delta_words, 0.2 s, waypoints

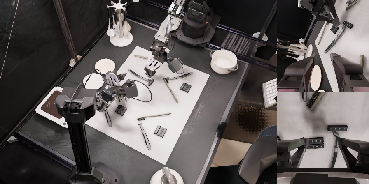R 68 948 754, -9 100 0, -53 -5 -85, 54. L -53 913 696, 39 36 85, 28 83 -48, 29. Camera 989, 0 83 56, 100 0 0

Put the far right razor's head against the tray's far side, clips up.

R left 5 down 2 near 31 tipnear 3 cw 1 tipright 4 open 1 L up 1 tipleft 1 close 1
